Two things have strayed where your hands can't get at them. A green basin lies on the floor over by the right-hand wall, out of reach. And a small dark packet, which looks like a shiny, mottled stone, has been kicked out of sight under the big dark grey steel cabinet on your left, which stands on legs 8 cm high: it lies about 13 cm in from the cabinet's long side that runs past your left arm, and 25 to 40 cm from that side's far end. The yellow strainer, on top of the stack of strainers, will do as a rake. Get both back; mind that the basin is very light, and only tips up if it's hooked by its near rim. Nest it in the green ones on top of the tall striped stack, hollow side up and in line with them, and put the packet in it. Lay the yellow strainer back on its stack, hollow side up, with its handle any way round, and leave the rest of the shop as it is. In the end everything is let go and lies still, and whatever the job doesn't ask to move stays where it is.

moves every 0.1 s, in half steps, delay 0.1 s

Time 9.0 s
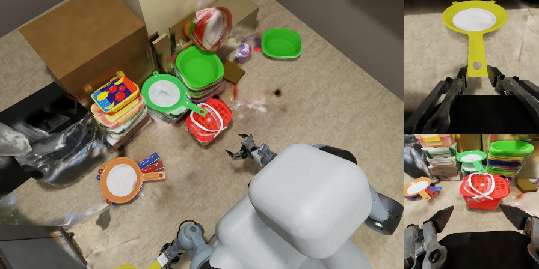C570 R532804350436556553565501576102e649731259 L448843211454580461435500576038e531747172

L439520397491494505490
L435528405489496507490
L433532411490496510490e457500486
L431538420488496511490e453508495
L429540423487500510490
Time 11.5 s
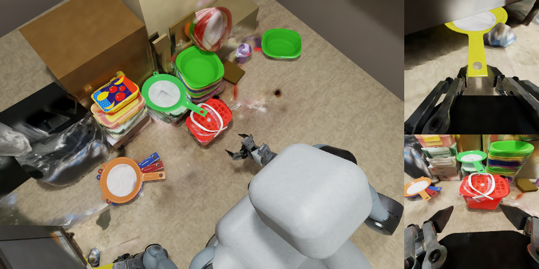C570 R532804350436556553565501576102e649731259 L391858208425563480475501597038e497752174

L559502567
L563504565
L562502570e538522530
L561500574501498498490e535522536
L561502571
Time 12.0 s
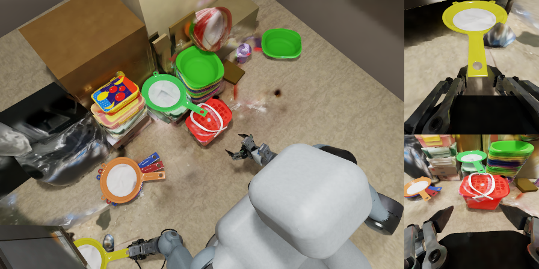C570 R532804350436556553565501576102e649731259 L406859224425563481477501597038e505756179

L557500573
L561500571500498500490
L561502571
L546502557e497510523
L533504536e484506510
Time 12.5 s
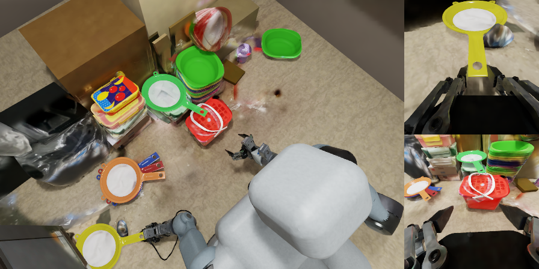C570 R532804350436556553565501576102e649731259 L421858242425563480474501597038e511760188

L513502516
L503502505
L500502497
hold
L501502496
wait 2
L502486491502498494490
L501470486503498490490
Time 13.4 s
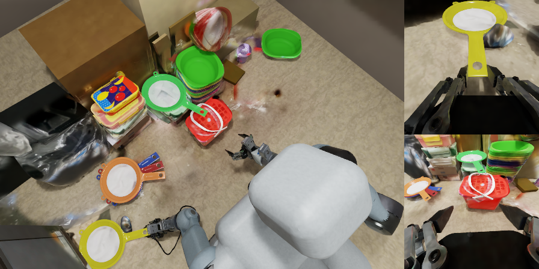C570 R532804350436556553565501576102e649731259 L425858245426564480475501597038e509760188

L502440484505500484490
L508422486508500481490e485464432
L529410515507506488490e498470448
L550410543505512494490
L564430574503516500490
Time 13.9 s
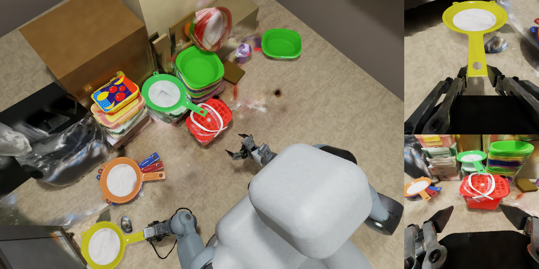C570 R532804350436556553565501576102e649731259 L429843244435574483477502597038e508755178

L559444593501518508490
L553468614502522514490e531526548
L544484622502524517490e525530558
L534506621503528512490
L521514624503534510490
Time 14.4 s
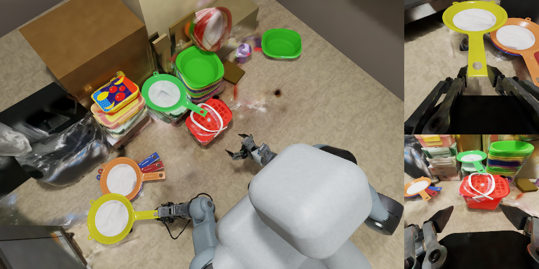C570 R532804350436556553565501576102e649731259 L442832270425567497495499600038e513758185

L512520620503534510490
L512524617504534508490
L504540582502524504490
L496554550500514503490e460512534
L493558522500506503490e462508528
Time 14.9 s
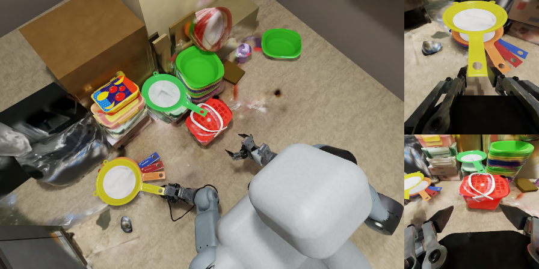C570 R532804350436556553565501576102e649731259 L445839296423561519521497598038e507763195

L490554510
L493542499
L496532499
L499516502498500499517e482500506
L500506503498500499517e482500503
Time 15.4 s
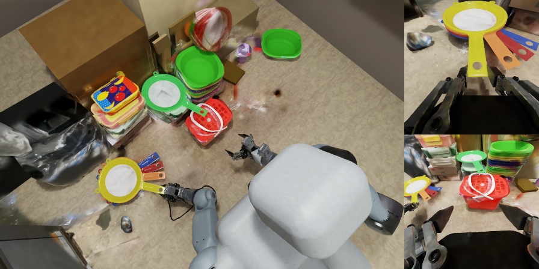C570 R532804350436556553565501576102e649731259 L443849298423561520523497597038e503764200

L499498504500502500515
L500500500500500500505
hold
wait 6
L514484496
L523466493
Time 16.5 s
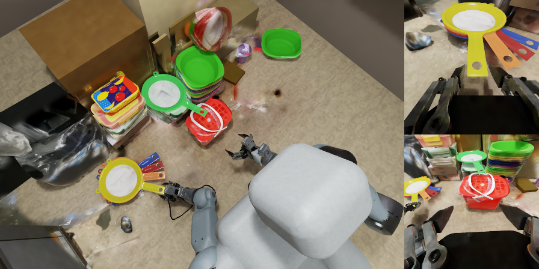C570 R532804350436556553565501576102e649731259 L443849298423561520523498597054e501764200

L535440485
L536424475e498482448
L494434449503502500512e480472428
L449450429503504500512
L419462410498504499518
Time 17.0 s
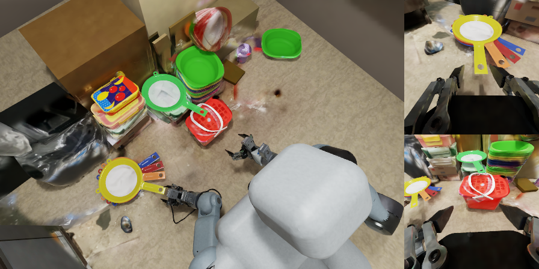C570 R532804350436556553565501576102e649731259 L446835290423561520524497597060e498759188

L418466417497508498512
L413476420491526493515e430416401
L413488420486540486510e407388398
L416494426481548485512
L427502444480556484507
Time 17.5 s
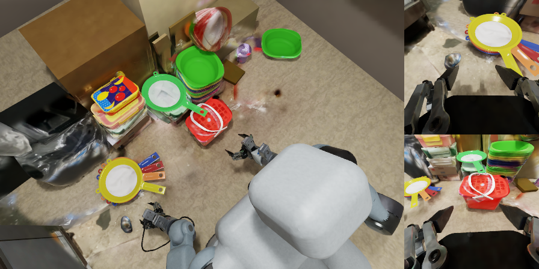C570 R532804350436556553565501576102e649731259 L426832269436570531545501589083e479738165

L435510450479556481509
L431514445477556481506
L432516444475556483508
L427516444477554484506
L444516455480542487506
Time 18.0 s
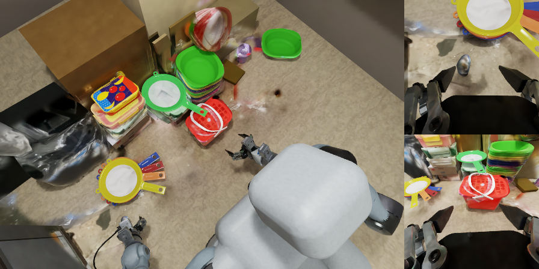C570 R532804350436556553565501576102e649731259 L412835257472586542585502553095e453710160

L450510463486528492500
L475504483494514495500
L484502488
L501502496
L502502497
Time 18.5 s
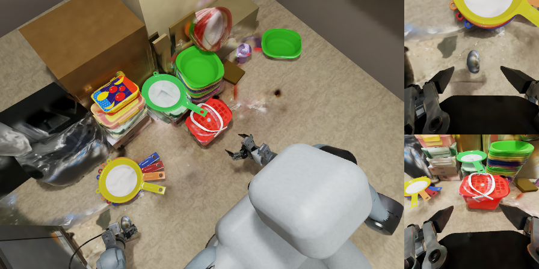C570 R532804350436556553565501576102e649731259 L404837252484591539593500537100e448708164

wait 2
L496520502
L492540507
L491562511
L486572512
L488568511499498502493
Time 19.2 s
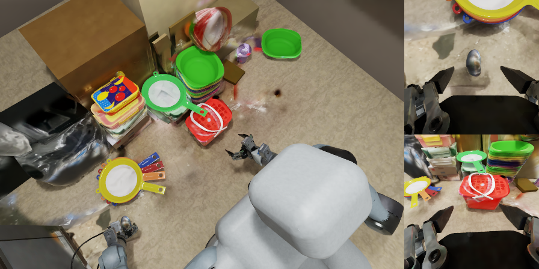C570 R532804350436556553565501576102e649731259 L403846254485591539593500536100e450716167

L487560510499498502493
L491544508500500500492
L492530504
L494514501499500502460
L499506502500500500460
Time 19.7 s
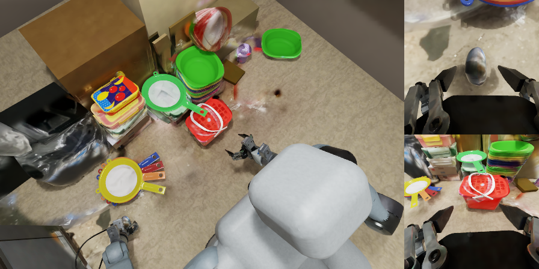C570 R532804350436556553565501576102e649731259 L402858256484591539593501536086e452727173

L500500500500500500460
L500500500500500500460
L500500500500500500460
L500500500500500500460
L500500500500500500460
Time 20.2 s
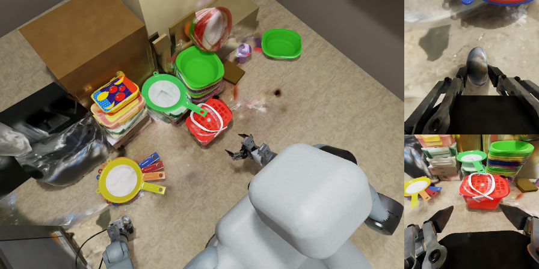C570 R532804350436556553565501576102e649731259 L401859256484591539593501537041e452728174

L500500500500500500460
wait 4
L511476496
L522452492
L537422489
L552402490
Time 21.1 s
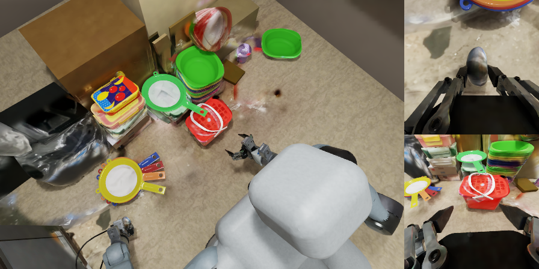C570 R532804350436556553565501576102e649731259 L404852254483591538593501537041e452722170

L577404510501498498490
L593416531501494498490
L612446561501490498490
L614468578501484498490
L620484596505482497490
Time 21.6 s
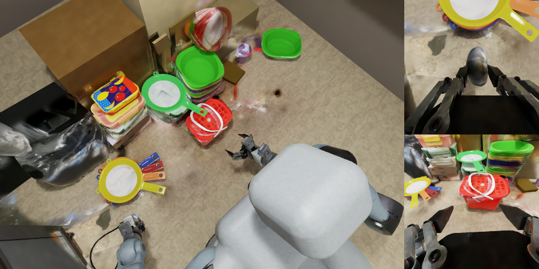C570 R532804350436556553565501576102e649731259 L422834260479591535589503546041e452711163

L614490598504482498490
L612492600504480498490
L611492601504480498490e551608558
L609494597502480497490e545600572
L608492599504482498490
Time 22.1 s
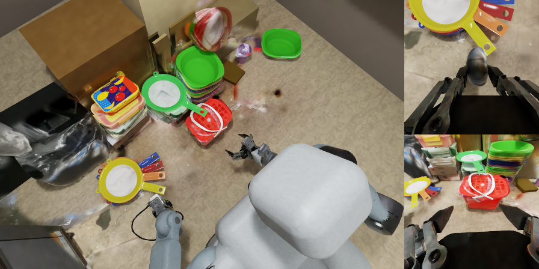C570 R532804350436556553565501576102e649731259 L449833282472591531578503563041e468738171

L609494597504480498490
L607498593501480498490
L601506588501480498490e561568603
L596514584501482498490e557552602
L579536571500488500490
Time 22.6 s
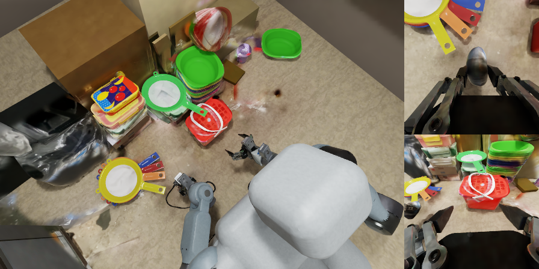C570 R532804350436556553565501576102e649731259 L476832306467591527564501577041e486760194

L566554558498490499490
L539570534497494500490
L526574526
L512580514
L512578514
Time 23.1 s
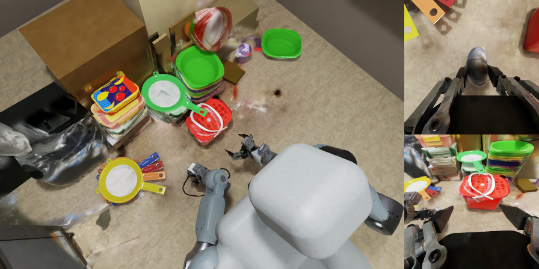C570 R532804350436556553565501576102e649731259 L488847319466591525559500580041e496766210

L505560509
L506544505e482500526
L502522504500500500530e481500518
L496506502499500502530
L497502498499500502526
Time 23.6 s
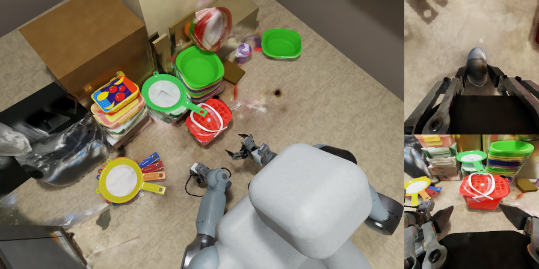C570 R532804350436556553565501576102e649731259 L490858321466591525559500580052e495766216

L498500499500500500509
hold
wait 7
L504476495
L507450491
L510418485
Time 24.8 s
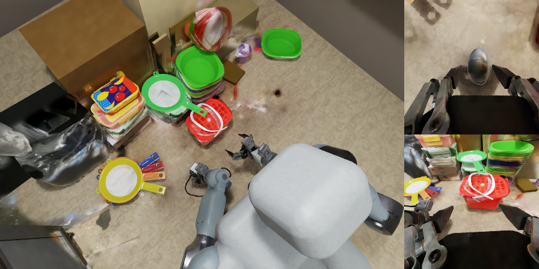C570 R532804350436556553565501576102e649731260 L490855320465591524559501581069e494766214

Re511498519 L507396478502502501500
Re514496521 L477400459509506507505
L452412439515508510505
R478506485502494501500 L426434416513510513509
R458512472502488504500 L417442418517512514506e444434371
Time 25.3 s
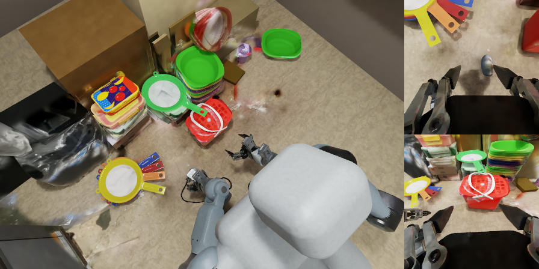C570 R531804350436556553564501577102e650732262 L483833308462587531563500578074e487760197

R433522452502482504500 L408448414518512517509e443414370
R416526441503478505500 L413452407514510514506
R407528434502474507500 L412452412513512516509
R410530433502474507500e474542538 L409450415515512517506
R410532436503478505500 L410454411515512517509
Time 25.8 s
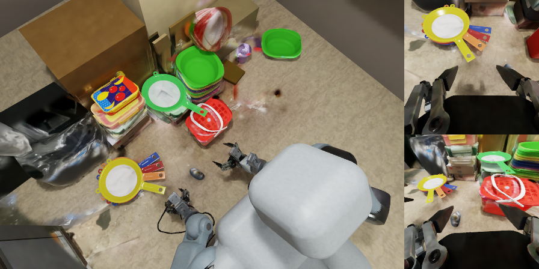C570 R513809337425551542549501587102e645739268 L460820286455575548571498570086e468735168

R410534436502478504500 L410454408515512517506
R407534436502480504495 L410456408513512516509e435346469
R406536441503482502495 L410458408512514517507e435352495
R406540438502484501491e439548531 L427472424507510513507
R406542441502488501493e437548534 L449486442503506510500
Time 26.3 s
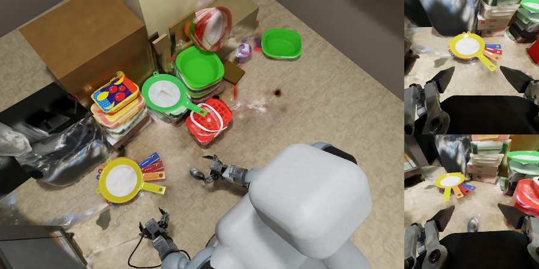C570 R489818321417547529533499594097e633751273 L437807265451560564579499562099e451698158

R407546444501490498489 L477494471502504504500
R406548445501492498492 L492502488
R407550449501494498486 L497502498
R409554448500496497490e412536527 L497502498
R409554448501496496485e409532537 L497502498
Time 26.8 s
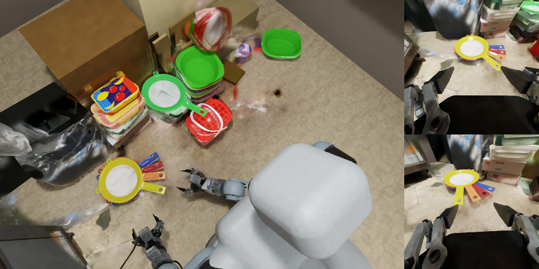C570 R466829307415548524527498596080e614761277 L433806260451558566580500560101e446690161

R406552445504494495490
R427540457501496496490
R451532471500498497495e442512528
R479520491e472508532
R492506494
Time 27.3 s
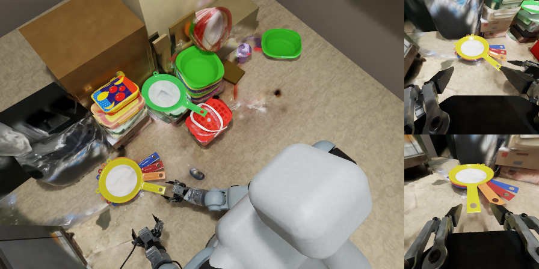C570 R448839298416550523525497597065e595766282 L432806260451558565580500560101e446690161

hold
hold
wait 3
R481524505497498500500
R460546509493496499500
R456550514494498498489e434504557
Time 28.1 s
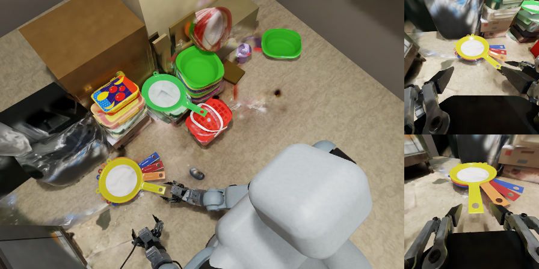C570 R445842297416550521523499597065e591767285 L432806260451558565580500560101e446690161

R460542512500498500489
R478524503503496500460
R494512501502498497460
R498500496500500500460
R498500496500500500463
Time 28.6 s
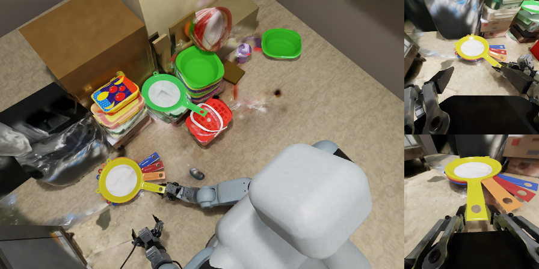C570 R439849299416550520523500597038e581767294 L432806260451558565580500560101e446690161

R500500497500500500463
R498500499500500500463
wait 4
R504480498
R508458496
R517420501502492501490
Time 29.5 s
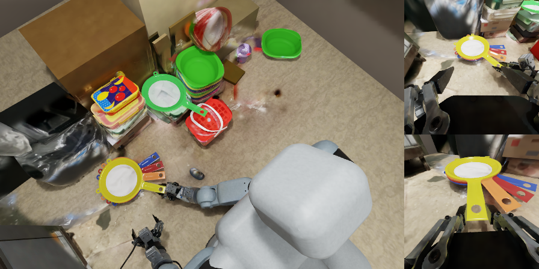C570 R440847299416551520523499597038e583767296 L432806260451558565580500560101e446690161

R523390506504484501490e569494568
R533370526510468500490e578480614
R535358536516452500490
R543356555517456498490
R545360559515460497490
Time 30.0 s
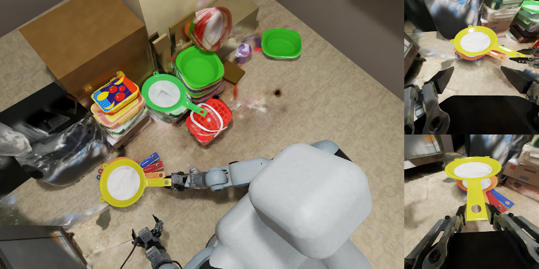C570 R451823305417555502497491600038e601762318 L432806260451558565580500560101e446690161

R551368558514464496490
R555374569516468492490
R558378572515472491490
R558380575516474492490
R563390578517476491490
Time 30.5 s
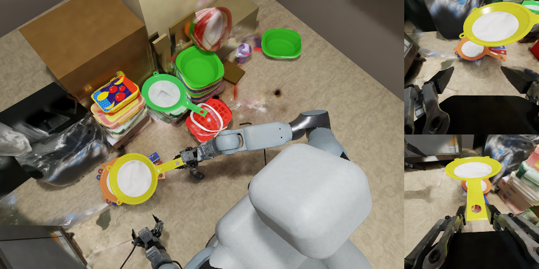C570 R467795321425564484465482592038e614742347 L432806260451558565580500560101e446690161

R566394578519478489490
R567398579520480491490
R570400579520480491490
R573404581522482489490e546392532
R574406584523484490490e548398520
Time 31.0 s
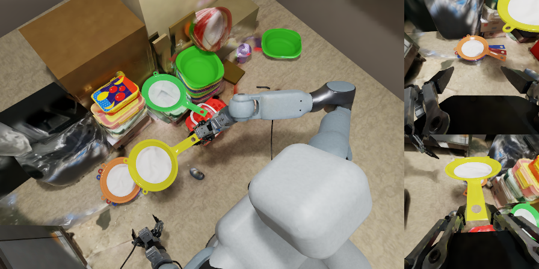C570 R486771341437575482446474580038e625717361 L432806260451558565580500560101e446690161

R576412584523484490490
R580418586523484490490
R580420589523486490490
R583426592523490490490
R587430593523490490490
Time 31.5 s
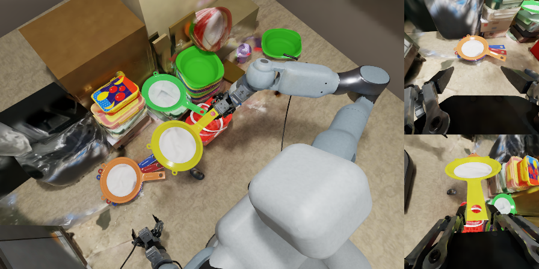C570 R508751362447584488432466565038e637695361 L432806260451558565580500560101e446690161

R589434594523490490490
R590438595523492490490
R592442596523492490490
R596450597523494490490
R598456599525494492490
